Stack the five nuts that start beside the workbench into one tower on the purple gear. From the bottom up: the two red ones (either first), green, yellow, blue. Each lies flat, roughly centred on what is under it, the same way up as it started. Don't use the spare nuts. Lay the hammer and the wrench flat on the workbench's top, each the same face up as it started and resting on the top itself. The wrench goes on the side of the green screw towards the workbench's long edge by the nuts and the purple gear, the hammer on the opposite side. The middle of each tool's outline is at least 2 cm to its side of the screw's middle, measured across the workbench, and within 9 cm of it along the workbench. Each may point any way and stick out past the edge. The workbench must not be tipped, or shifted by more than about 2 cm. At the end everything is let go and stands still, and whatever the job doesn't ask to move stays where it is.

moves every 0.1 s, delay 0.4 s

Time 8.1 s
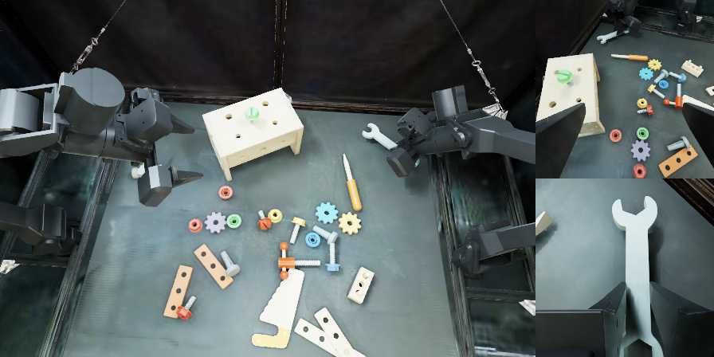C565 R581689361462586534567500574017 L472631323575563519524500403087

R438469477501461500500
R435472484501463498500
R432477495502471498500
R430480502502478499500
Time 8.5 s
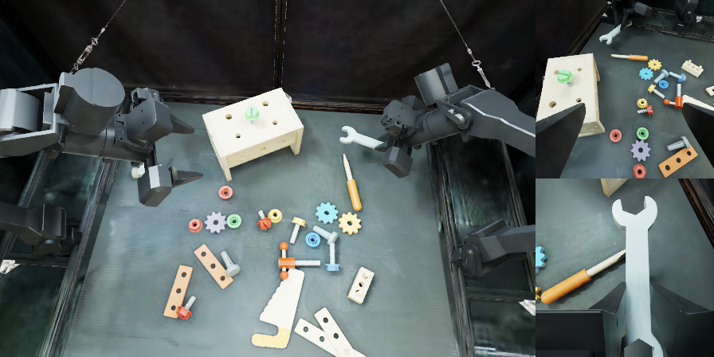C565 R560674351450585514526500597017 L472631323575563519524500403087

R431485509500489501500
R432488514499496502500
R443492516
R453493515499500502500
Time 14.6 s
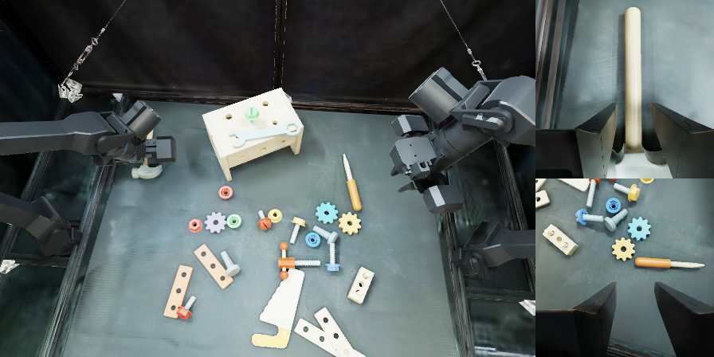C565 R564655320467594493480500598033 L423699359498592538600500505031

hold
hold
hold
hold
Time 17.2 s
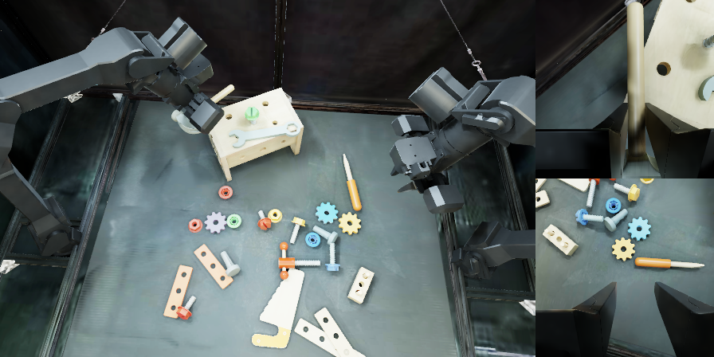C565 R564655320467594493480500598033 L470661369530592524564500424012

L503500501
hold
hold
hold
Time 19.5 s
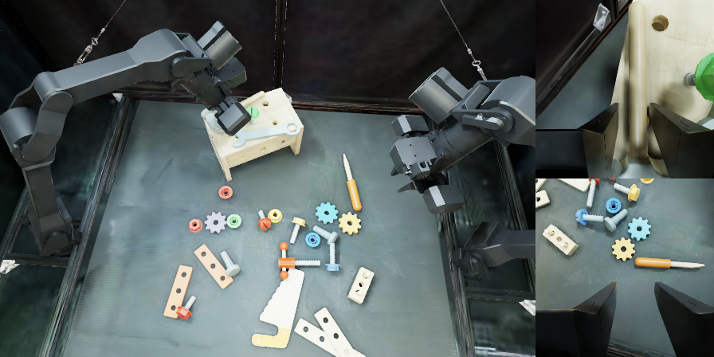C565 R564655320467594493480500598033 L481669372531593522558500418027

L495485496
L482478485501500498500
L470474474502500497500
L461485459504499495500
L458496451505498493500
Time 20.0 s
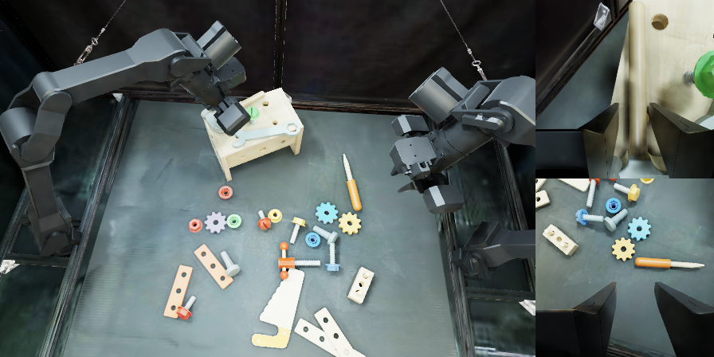C565 R564655320467594493480500598033 L480666371530593522558500418027

L476520447506498491510
L495535448507499490510
L511547452506499491511
L518549456506498492505
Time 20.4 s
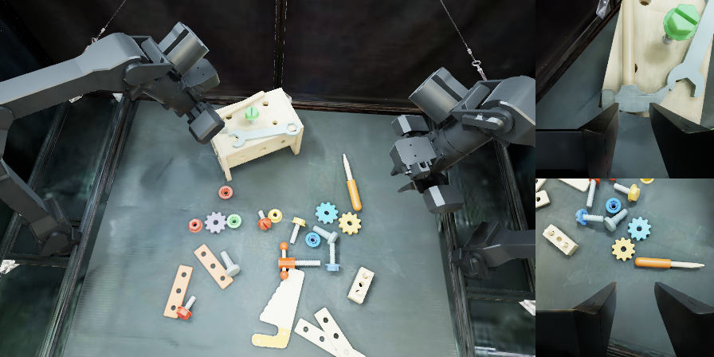C565 R564655320467594493480500598033 L465660357536589526559500419027

L519543465505498494505
L517535471503499495500
L510523483502499497500
L506515489
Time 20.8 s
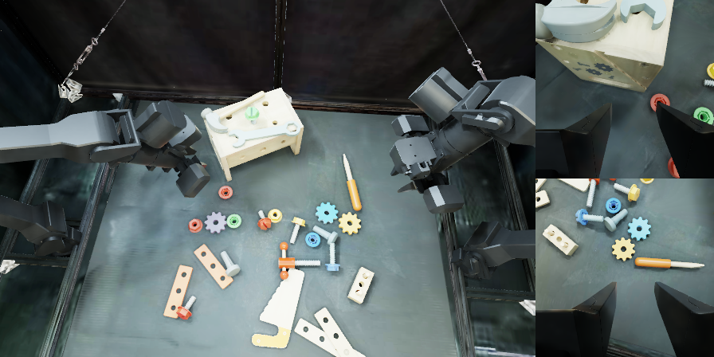C565 R564655320467594493480500598033 L466676338546582535560500420045

L503506496
L502502499
hold
hold
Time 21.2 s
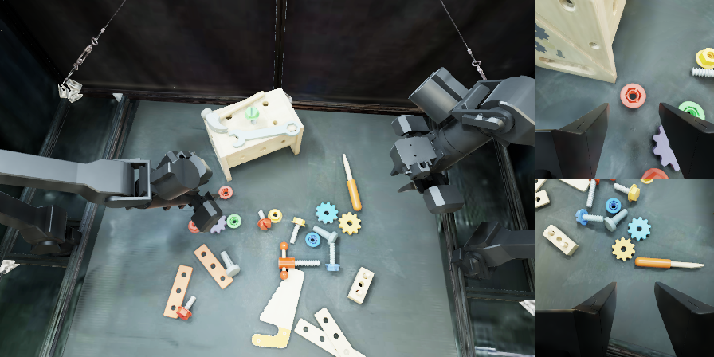C565 R564655320467594493480500598033 L470687329549578538561501421045

hold
L503505503
L506510505
L508518507
L510523509
L509522508
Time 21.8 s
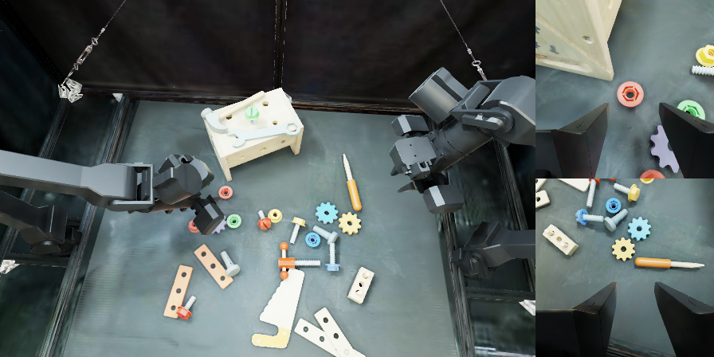C565 R564655320467594493480500598033 L471688329549578539561501421045

L508517507
L505511504
L503507502
L502504501500500499483
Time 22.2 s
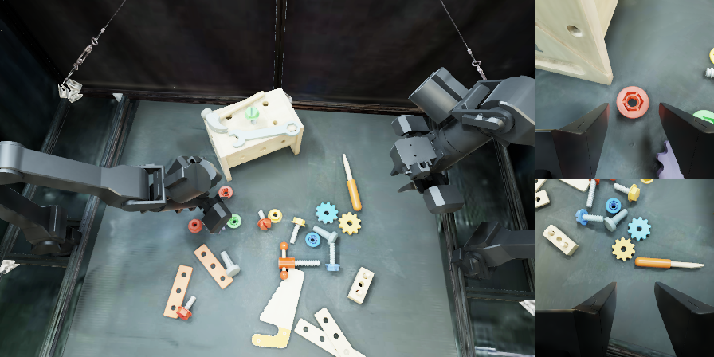C565 R564655320467594493480500598033 L474695332549578539561500421045

L501502500500500499483
L500500500500500500494
hold
hold
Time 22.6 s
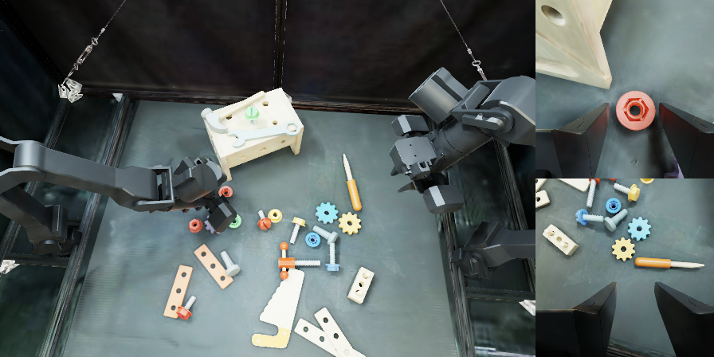C565 R564655320467594493480500598033 L476699333550578539561500421034

hold
L499501500500500500506
L499494500
L499487500
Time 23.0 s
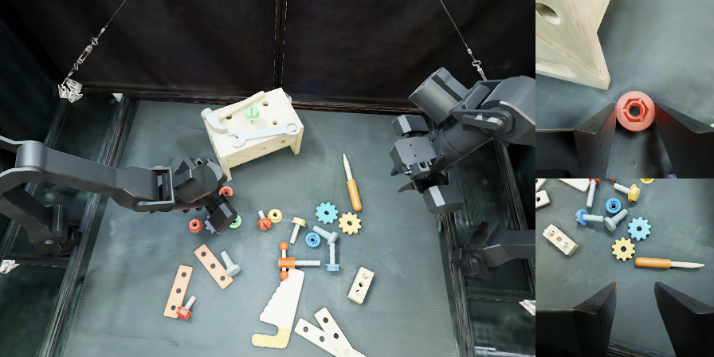C565 R564655320467594493480500598033 L476699333550578539561500421032

L494476491500502500500
L489467482500504500500
L478476464500512500500
L469489452500518500500
L469499453500517500500
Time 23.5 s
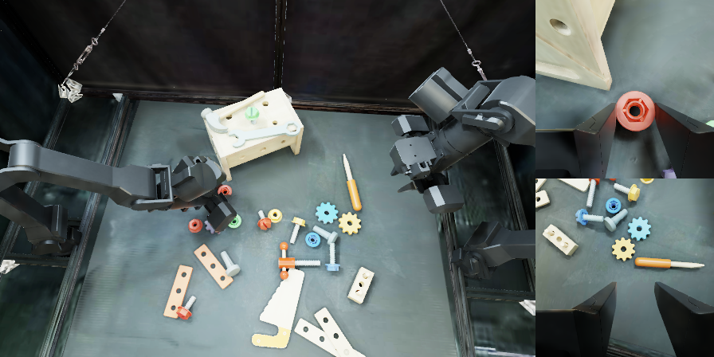C565 R564655320467594493480500598033 L475694333550578538561500421032

L475502461500513500500
L484501475500507500500
L490501484500504500500
L495500494
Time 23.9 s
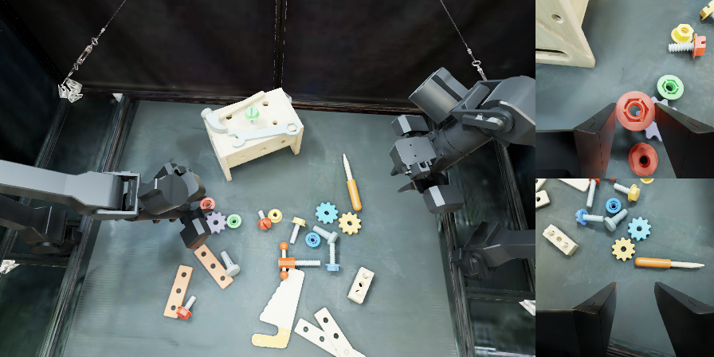C565 R564655320467594493480500598033 L464688316556578527543500410032

L498500498
hold
hold
hold
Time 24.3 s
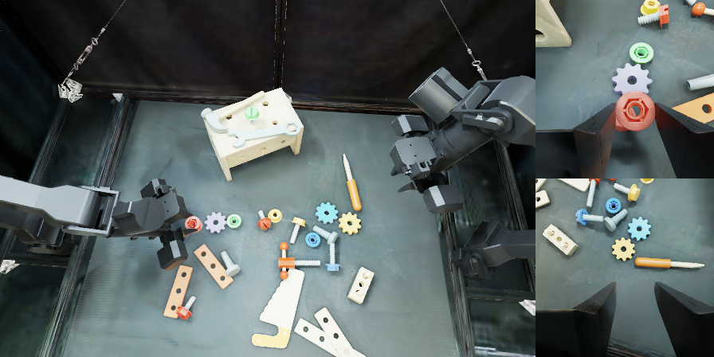C565 R564655320467594493480500598033 L459688309558578523537500407032

L506500502
L512502505
L520504509
L525507510
L523510509
L518513507
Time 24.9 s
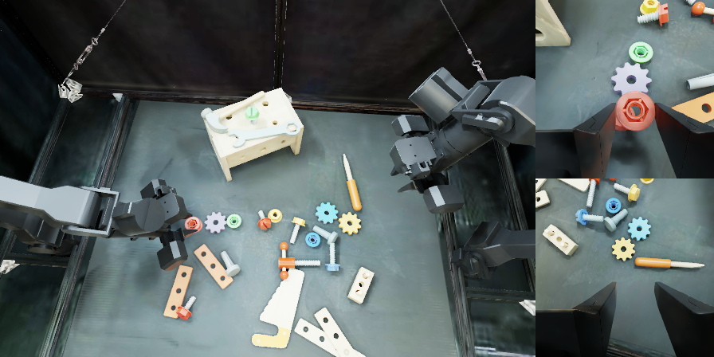C565 R564655320467594493480500598033 L461689310558578523538500407032

L510513504
L505513502
L501510500
L500507500
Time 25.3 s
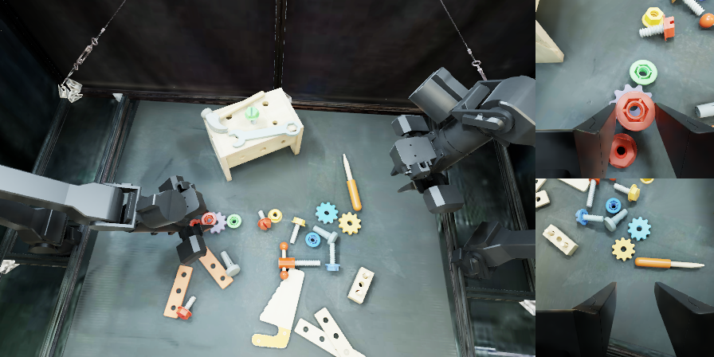C565 R564655320467594493480500598033 L470693314558578523538500407032

L500503500
L499502500
hold
hold
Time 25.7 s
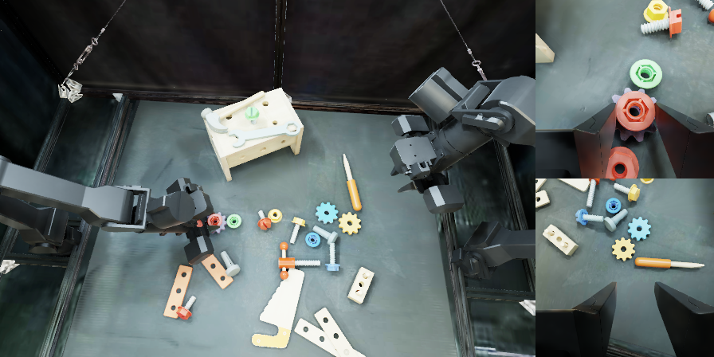C565 R564655320467594493480500598033 L471696314558578523538499407032

L500501499501500500516
L500501499501500500516
L500501500500500500510
hold
hold
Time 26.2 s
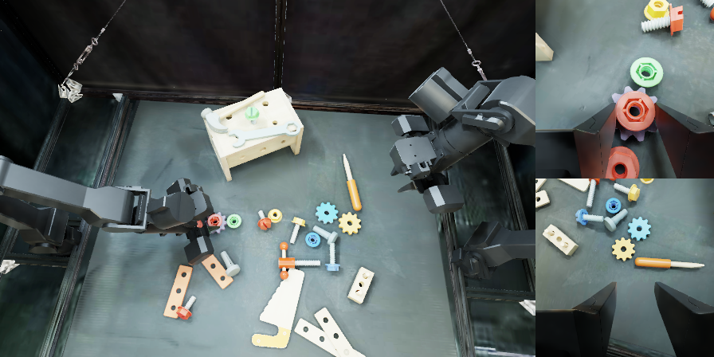C565 R564655320467594493480500598033 L471697314559578523537500407044

hold
hold
hold
L498494499
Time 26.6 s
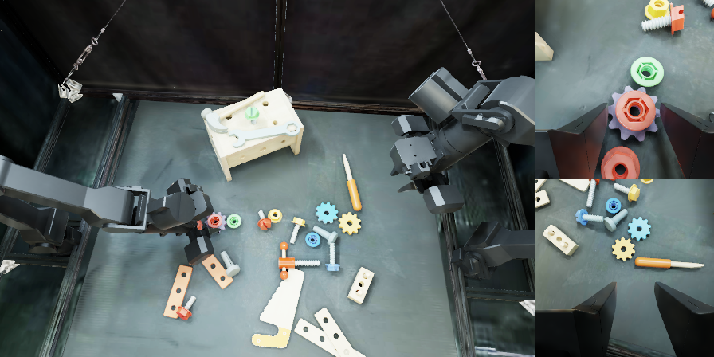C565 R564655320467594493480500598033 L471697314558578523537500407046

L494489498
L485480495496496507500
L475475493493491515500
L470482493490487520493
L470493494488486520493
L478498496491490513500
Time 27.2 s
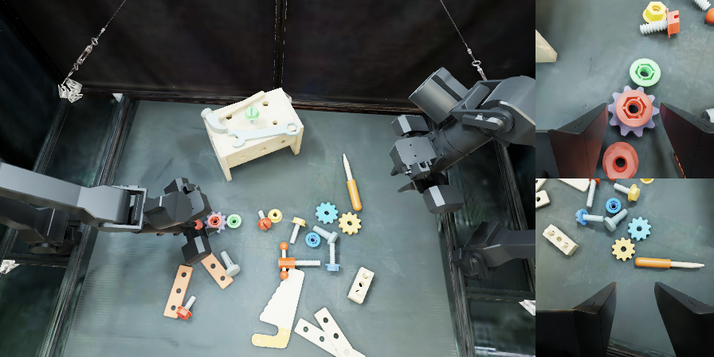C565 R564655320467594493480500598033 L469692313557579523538500408046

L484500496495494508500
L492501498498498503500
L498500500
hold
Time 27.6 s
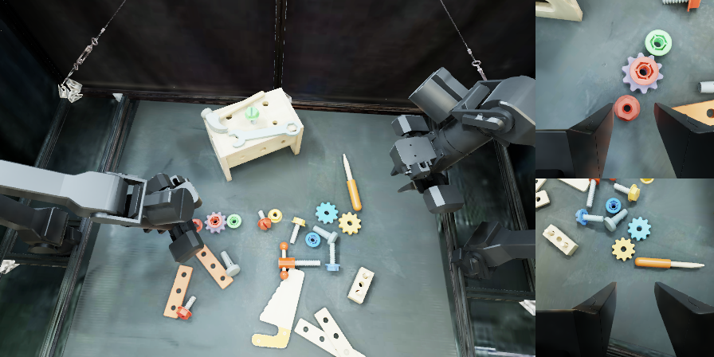C565 R564655320467594493480500598033 L457687311530593519555500416041

hold
hold
hold
L501506500
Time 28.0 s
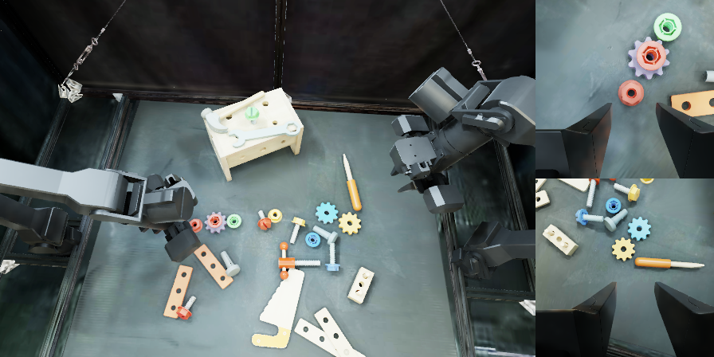C565 R564655320467594493480500598033 L456687311528594519556500417039

L502512501
L504519502
L505524503
L505522504
L504518503
L503511502
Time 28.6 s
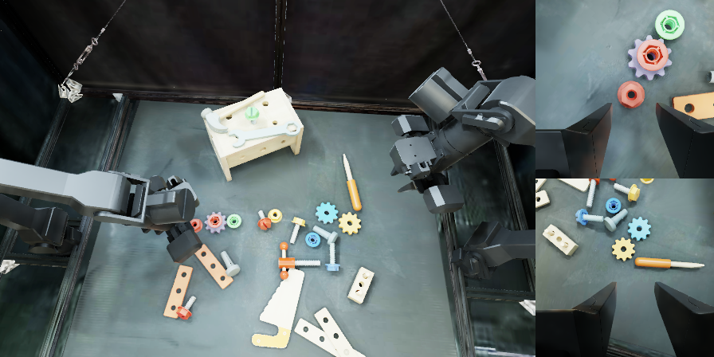C565 R564655320467594493480500598033 L457691311528594519556500417039

L501508501
L500504500500501501478
L500502500500501501478
L500500500500500500491
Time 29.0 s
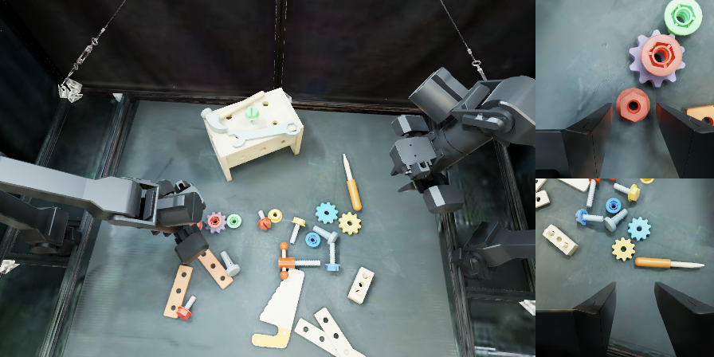C565 R564655320467594493480500598033 L458699312528594519556500417039

hold
hold
hold
L500500500500500500506
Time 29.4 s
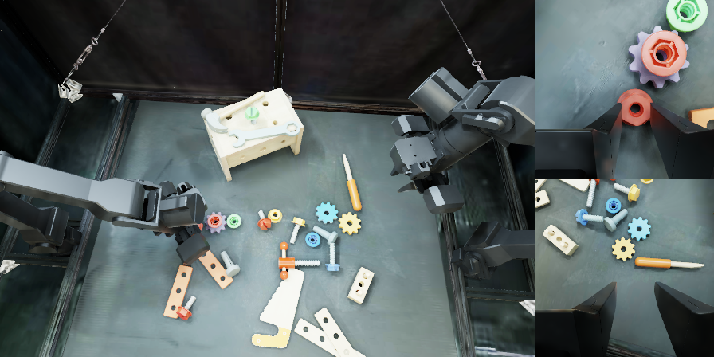C565 R564655320467594493480500598033 L458700312527594518555500416021

L499495500
L499490500
L501478499
L501469498500502500500
L508468496500504500500
L514473494500506500500
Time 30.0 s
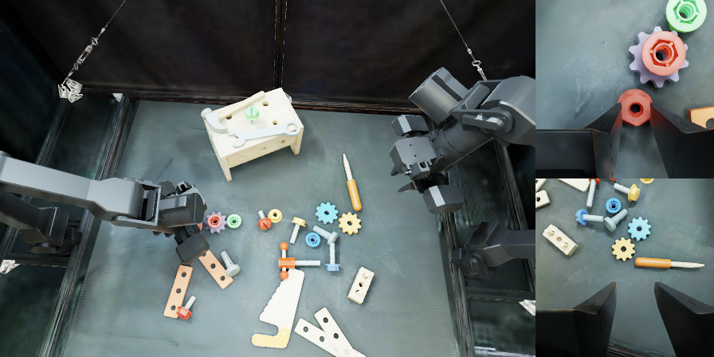C565 R564655320467594493480500598033 L458698312527594518555500416022

L513483494501505500500
L510491496
L505497498
L502498500
